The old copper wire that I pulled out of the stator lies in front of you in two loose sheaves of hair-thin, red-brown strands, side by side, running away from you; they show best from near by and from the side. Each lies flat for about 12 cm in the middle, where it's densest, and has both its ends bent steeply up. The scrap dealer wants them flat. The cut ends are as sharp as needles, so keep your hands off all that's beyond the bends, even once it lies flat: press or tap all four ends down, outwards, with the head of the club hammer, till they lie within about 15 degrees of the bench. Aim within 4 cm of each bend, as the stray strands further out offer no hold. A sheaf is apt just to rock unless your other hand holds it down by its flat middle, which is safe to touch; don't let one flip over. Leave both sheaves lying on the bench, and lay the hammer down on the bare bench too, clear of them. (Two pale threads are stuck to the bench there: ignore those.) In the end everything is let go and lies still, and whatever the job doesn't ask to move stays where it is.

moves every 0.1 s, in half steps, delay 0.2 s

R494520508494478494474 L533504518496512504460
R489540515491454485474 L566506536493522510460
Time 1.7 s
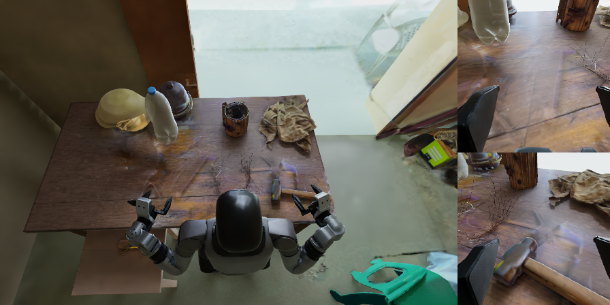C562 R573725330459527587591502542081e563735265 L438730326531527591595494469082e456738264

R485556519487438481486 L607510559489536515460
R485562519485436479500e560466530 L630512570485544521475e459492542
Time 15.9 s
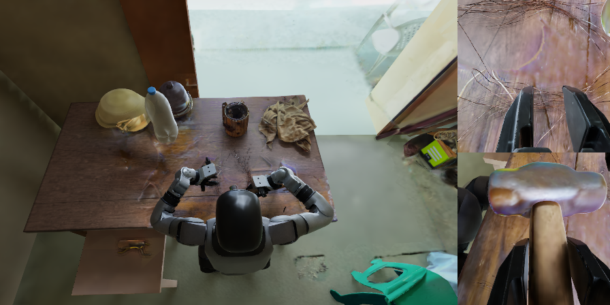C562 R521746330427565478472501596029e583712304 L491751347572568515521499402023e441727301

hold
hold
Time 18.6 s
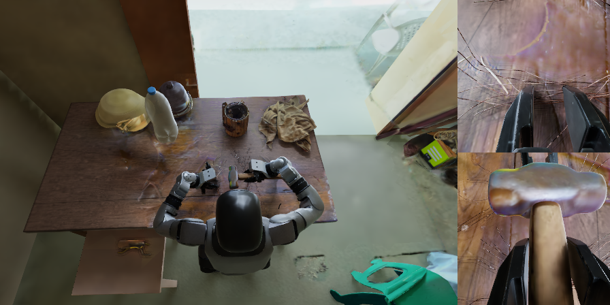C562 R517744352422563498498500600029e575715313 L491762348573566515520500402023e443730299

R418508555500534492490 L498514496
R440518524500520494490e447522517 L498514496
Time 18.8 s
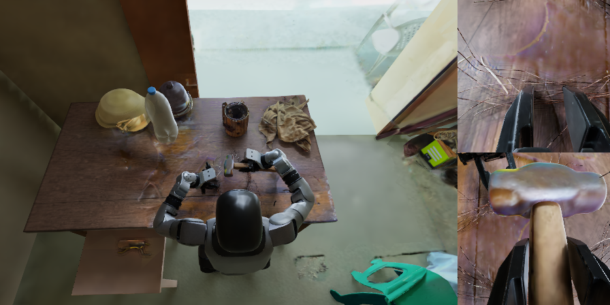C562 R512744363423563507510502599029e569716319 L491762348573566515520500402023e443730299

R465524520504508494490e461520508 L498514496
R494530532508504497490 L498514496
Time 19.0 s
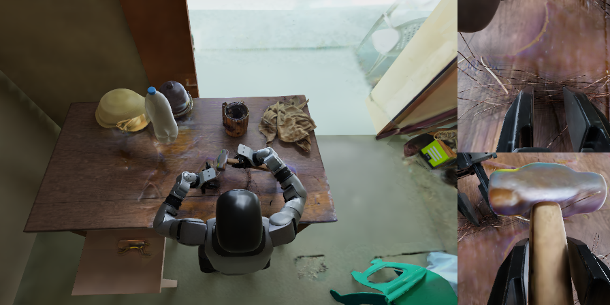C562 R506745367425565513519503598029e564717322 L491762348573566515520500402023e443730299

R510538537508504495490 L498514496
R510544531506500494490 L498514496
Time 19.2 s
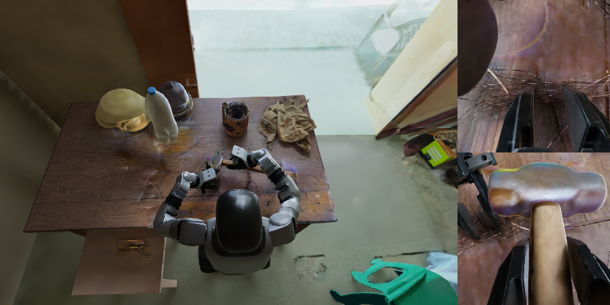C562 R501749367425564513521505598029e559719323 L491762348573566515519500402023e443730299

R507546522506498494490 L498514496
R503542514506496494490 L498514496
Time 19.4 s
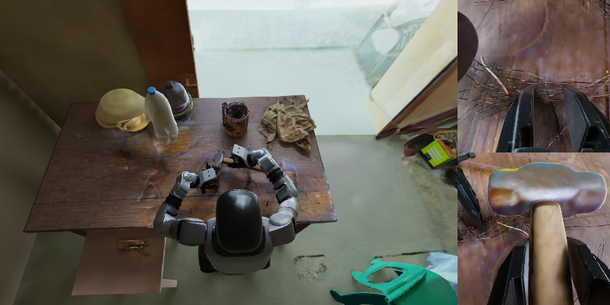C562 R502752371425564516524504597029e557720323 L491762348573566515519500402023e443730299

R499534512506494494490 L498514496
R500518508506494496490 L498514496
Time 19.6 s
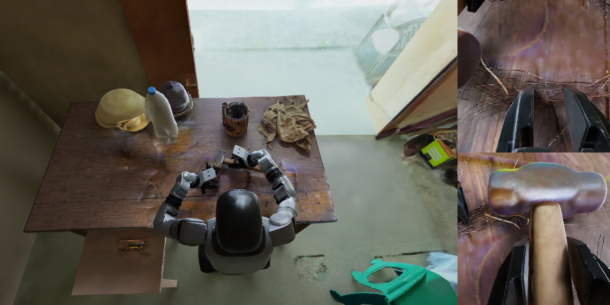C562 R503757372426565516525504597029e556721323 L491762348573566515519500402023e443730299

R500506504506496494490 L498514496
R502504500504496492490 L498516494
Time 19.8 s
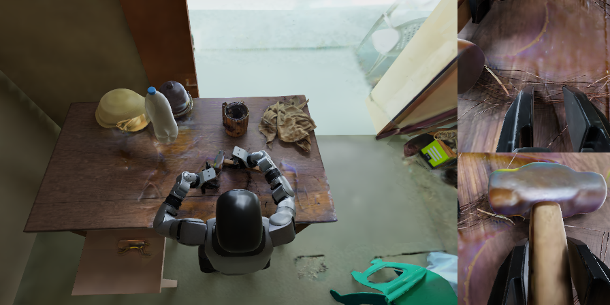C562 R503759373425565516525504597029e554721323 L491762348573566515520500402023e443730299

R502504500504496492490 L498514496
R502504500504496494490 L498514496
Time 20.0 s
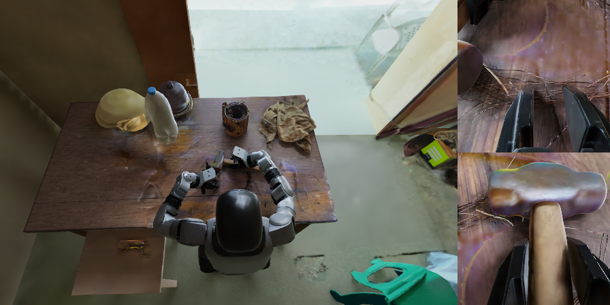C562 R502759373425564516524503597029e554721324 L491762348573566515520500402023e443731299

R502504500504496494490 L498516494
R502504500502498494490 L498514496
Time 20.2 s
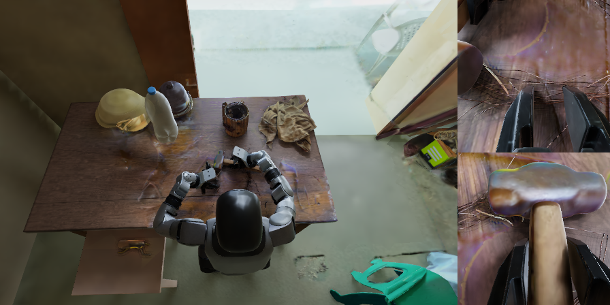C562 R502759373425564516523503597029e554721324 L491762348573566515520500402023e443731299

R502504498 L498514496
R502504498 L498514494
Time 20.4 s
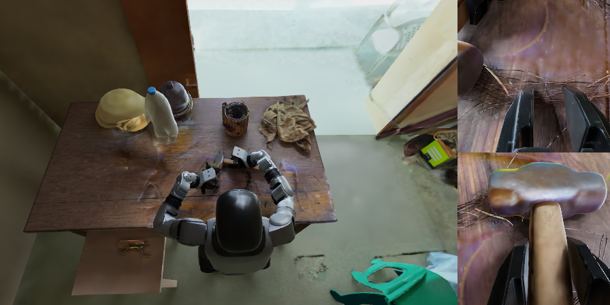C562 R502759373425564516522501597029e554721324 L491762348573566515520500402023e443731299

R502504498 L498514496
R502504498 L498514496
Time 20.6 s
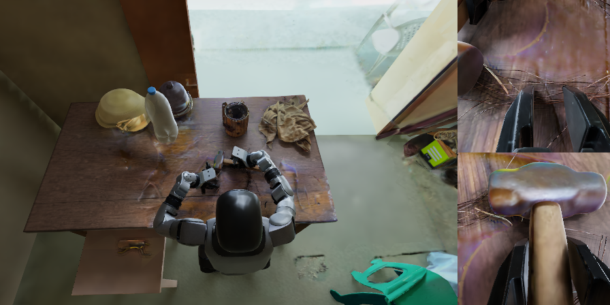C562 R502759373426565516522501598029e554721324 L491762348573566515520500402023e443731299

R502504498 L498514496
R502504498 L498514496
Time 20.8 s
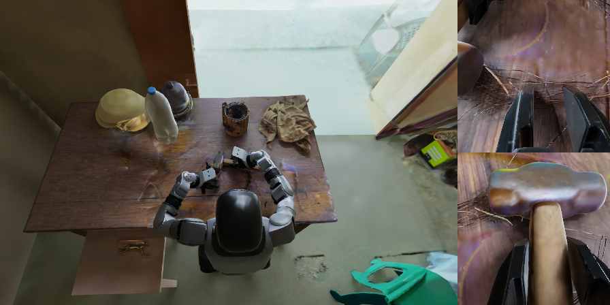C562 R502759373426565516522500598029e554721324 L491762348573566515520500402023e443731299

R502504498 L498514496
L498514494
L498514496
L498514496
L498514494
R502472500 L498516496
R502442500 L498514496
R527426486 L498486496
R544414475503496508490 L496458494
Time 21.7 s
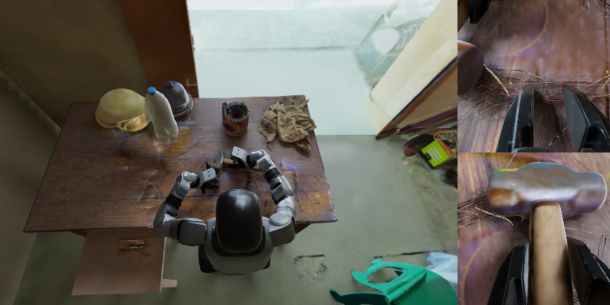C562 R502759373427566517522500597029e554721324 L491762348573566515520500402023e443731299

R565424456509490517490 L475432486498492498500
R580444443509486519490 L457418481503488490500
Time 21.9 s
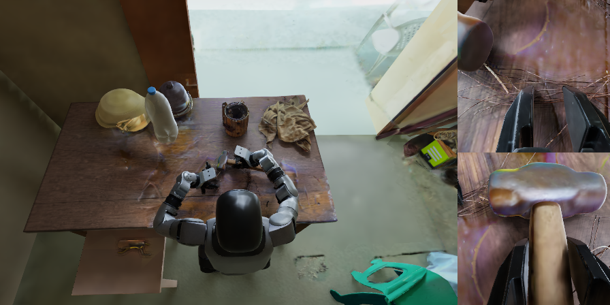C562 R509756371431571516526503597029e559720322 L491761348572568515521500402023e442730299

R596458438511486517490 L424422469505478486500
R600454442515488517490 L404426464509470483500
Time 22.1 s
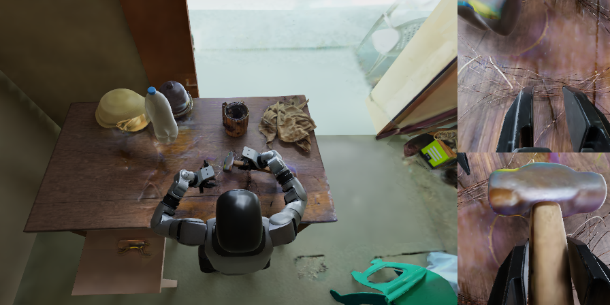C562 R517753366430570514524505597029e567719318 L488755347571568517523499403023e440728297

R598450444517486519490 L390426465511466481500
R600452446517488519490 L386420469515466481500
